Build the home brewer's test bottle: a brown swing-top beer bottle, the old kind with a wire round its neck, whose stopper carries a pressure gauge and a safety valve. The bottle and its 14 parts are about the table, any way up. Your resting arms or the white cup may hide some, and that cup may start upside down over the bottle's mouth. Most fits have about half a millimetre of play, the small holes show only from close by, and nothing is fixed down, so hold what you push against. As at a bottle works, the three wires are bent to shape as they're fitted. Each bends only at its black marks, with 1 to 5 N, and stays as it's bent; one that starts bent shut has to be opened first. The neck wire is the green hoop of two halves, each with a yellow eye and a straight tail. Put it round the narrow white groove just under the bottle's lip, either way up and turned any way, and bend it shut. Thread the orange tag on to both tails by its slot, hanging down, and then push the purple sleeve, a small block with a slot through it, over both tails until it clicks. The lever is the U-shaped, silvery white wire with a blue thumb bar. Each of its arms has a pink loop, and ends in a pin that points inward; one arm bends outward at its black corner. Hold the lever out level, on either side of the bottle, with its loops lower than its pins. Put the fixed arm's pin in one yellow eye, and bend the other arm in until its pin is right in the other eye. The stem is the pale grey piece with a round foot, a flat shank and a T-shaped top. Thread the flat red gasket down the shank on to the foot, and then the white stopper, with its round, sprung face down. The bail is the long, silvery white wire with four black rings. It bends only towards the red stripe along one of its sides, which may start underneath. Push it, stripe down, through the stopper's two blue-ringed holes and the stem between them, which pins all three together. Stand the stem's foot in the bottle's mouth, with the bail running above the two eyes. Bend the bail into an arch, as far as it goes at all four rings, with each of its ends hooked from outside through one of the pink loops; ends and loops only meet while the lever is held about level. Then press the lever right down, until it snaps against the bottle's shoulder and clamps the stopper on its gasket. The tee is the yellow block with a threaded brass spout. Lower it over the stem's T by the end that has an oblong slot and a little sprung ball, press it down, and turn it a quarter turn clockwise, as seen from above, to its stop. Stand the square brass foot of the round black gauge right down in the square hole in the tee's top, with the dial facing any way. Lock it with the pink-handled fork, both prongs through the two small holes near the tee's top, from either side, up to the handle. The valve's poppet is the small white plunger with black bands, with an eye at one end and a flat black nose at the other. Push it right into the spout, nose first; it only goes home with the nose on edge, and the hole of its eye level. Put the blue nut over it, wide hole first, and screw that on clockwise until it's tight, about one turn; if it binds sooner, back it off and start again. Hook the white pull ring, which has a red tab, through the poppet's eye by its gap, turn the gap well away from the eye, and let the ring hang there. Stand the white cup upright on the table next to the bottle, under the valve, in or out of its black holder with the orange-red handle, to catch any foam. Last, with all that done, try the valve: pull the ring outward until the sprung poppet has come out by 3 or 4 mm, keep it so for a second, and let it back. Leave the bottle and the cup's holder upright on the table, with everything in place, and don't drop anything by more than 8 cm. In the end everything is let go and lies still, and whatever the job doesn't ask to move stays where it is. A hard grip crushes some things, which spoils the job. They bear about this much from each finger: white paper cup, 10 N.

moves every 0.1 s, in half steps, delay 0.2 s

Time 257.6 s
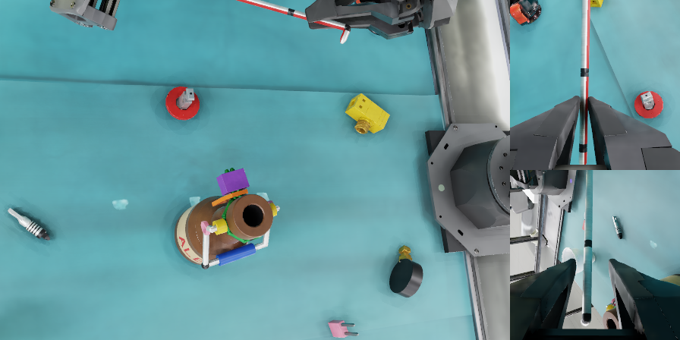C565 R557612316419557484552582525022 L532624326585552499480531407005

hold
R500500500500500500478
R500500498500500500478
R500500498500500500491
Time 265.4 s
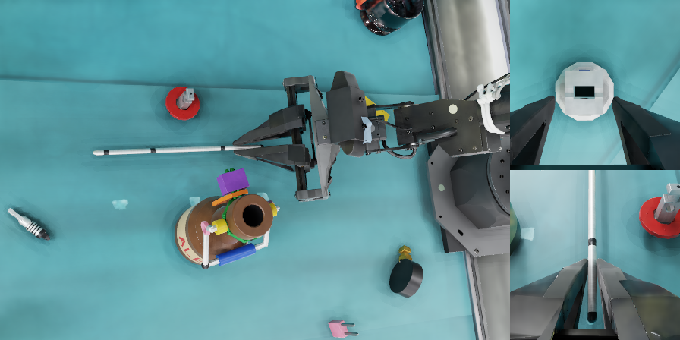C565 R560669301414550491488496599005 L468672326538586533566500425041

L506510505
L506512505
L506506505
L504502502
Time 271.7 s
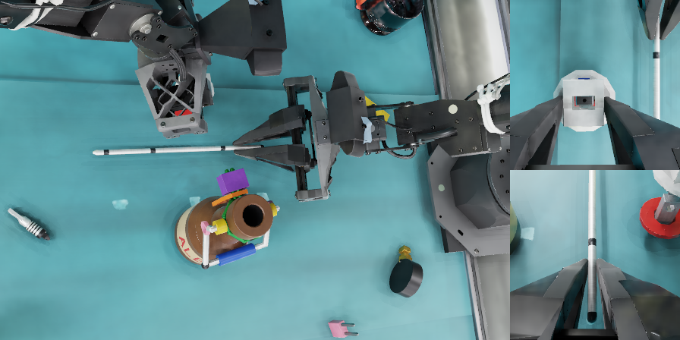C565 R560669301414550491488496599004 L546658315553585507513501401028

L500512496
L500514498
L500512500
L500514498
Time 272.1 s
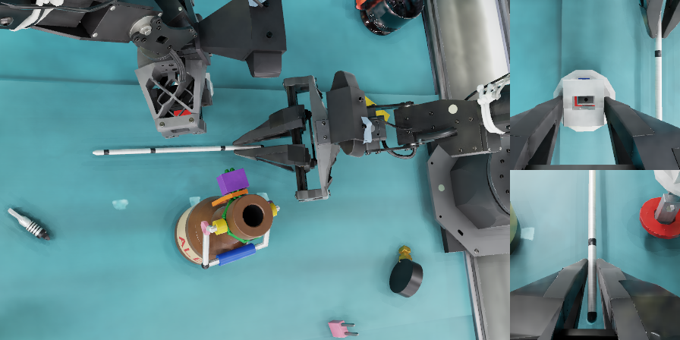C565 R560669301414550491488496599004 L546658315552585508512501401028

L500512498
L500508498
hold
hold
hold
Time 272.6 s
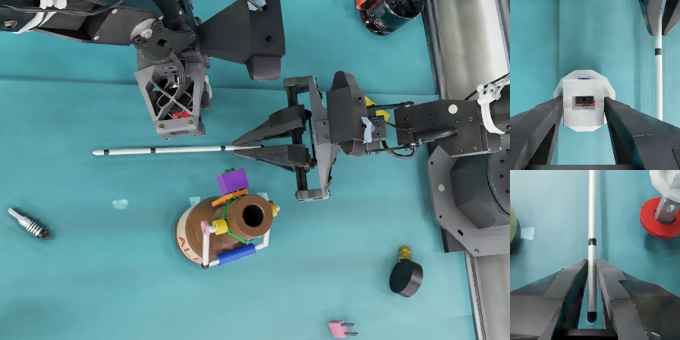C565 R560669301414550491488496599004 L545659314551585507512501401028

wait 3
L500500502
L500500504
L500502504
L498504502
L498504502
L500504502
L498508500
L498506502
L498508502
L498506502
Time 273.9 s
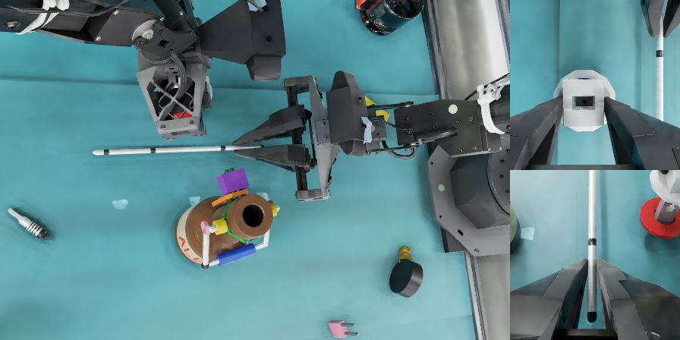C565 R560669301414550491488496599004 L546660315552585507512501401028

L496506502
L496506502
L496508500
L496510500498502502490
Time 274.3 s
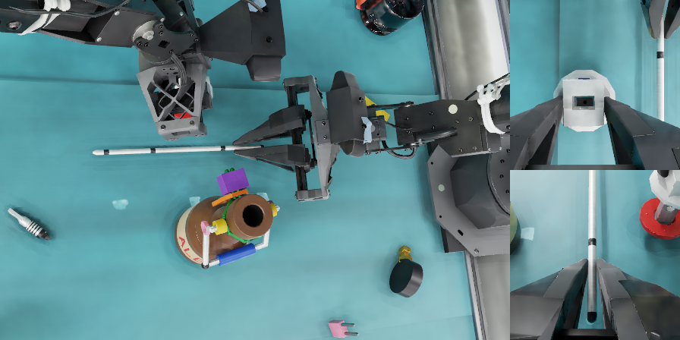C565 R560669301414550491488496599004 L546660315552585507512501401028

L496510500
L496510502
L494508503
L494506503
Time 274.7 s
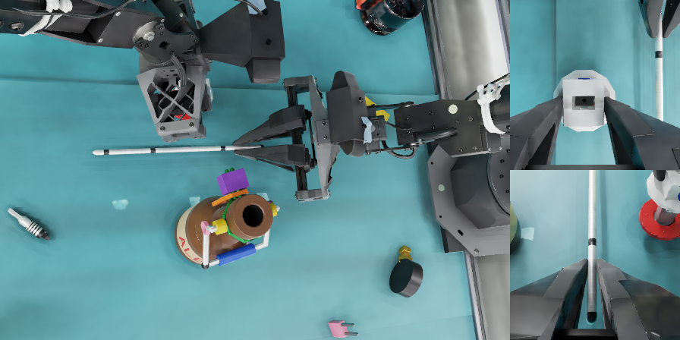C565 R560669301414550491488496599004 L546661314552585506511501401028

L494504503
L494504503
L496504504
L496504504
L494504503
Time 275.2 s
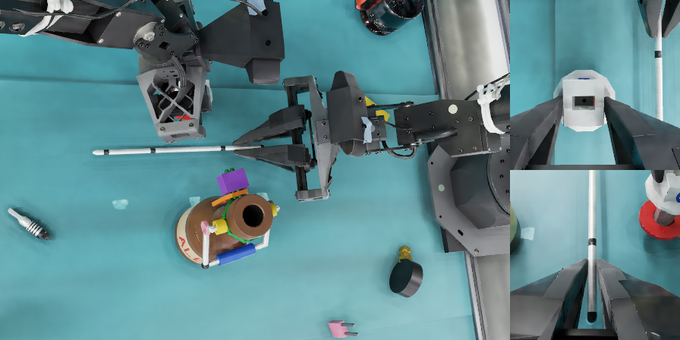C565 R560669301414550491488496599004 L546661314552585506511500401028

L496504502
L496502502
L496502500
hold
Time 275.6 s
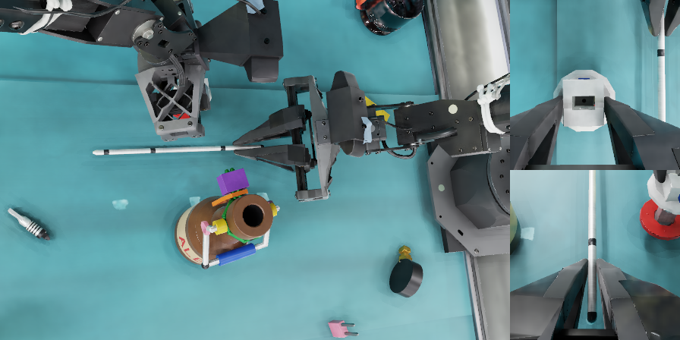C565 R560669301414550491488496599004 L546662315552585506511500401028

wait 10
L502500498
hold
L502504498
L500510498
L502512498
L502518496
L500520496
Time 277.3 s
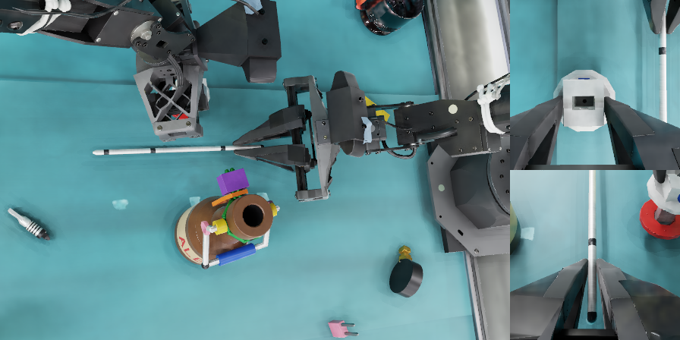C565 R560669301414550491488496599004 L546662315552585506512501401028

L500520498
L500522496
L498522498
L500520498
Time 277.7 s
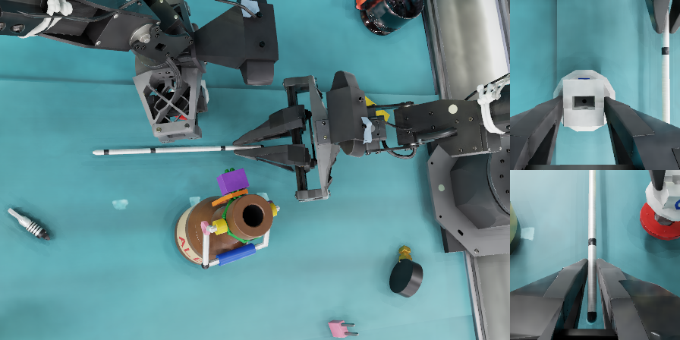C565 R560669301414550491488496599004 L546664315552585507512501401028

L500520496
L500520498502500500490
L498522498
L500516496
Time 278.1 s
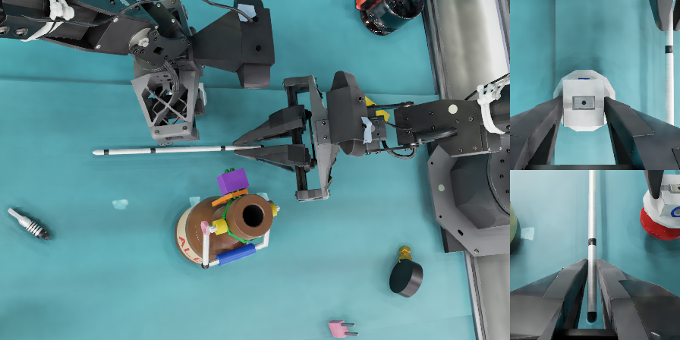C565 R560669301414550491488496599004 L546666315552585507512501401028

L501512494
L501510494
L501510494
L499510494
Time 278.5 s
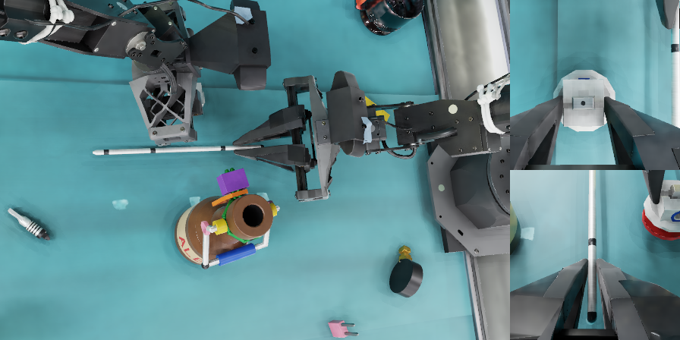C565 R560669301414550491488496599004 L546668315552585508512502401028

L499508494
L501506494
L503504494
L500502496
hold
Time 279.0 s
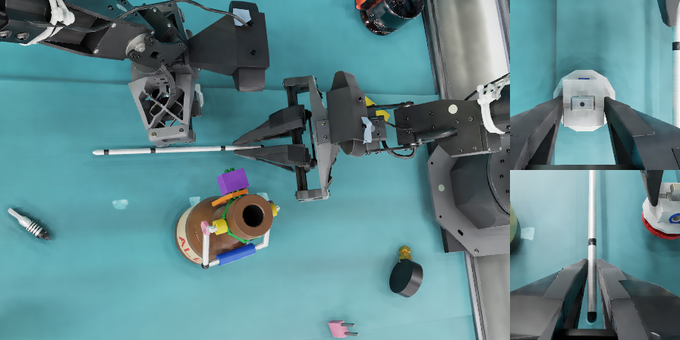C565 R560669301414550491488496599004 L546668315552585508512501401028

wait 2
R530500505
R559500510
R553496510
R557494514
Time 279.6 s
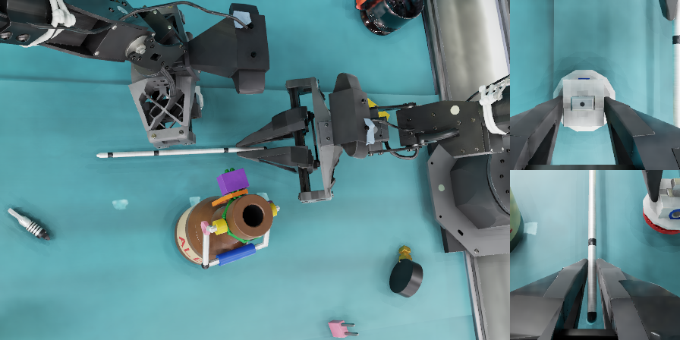C565 R564670300414551491487496599004 L546669315552585507512501401028

R569496513
R557496512
R559496516
R568498521502500500496
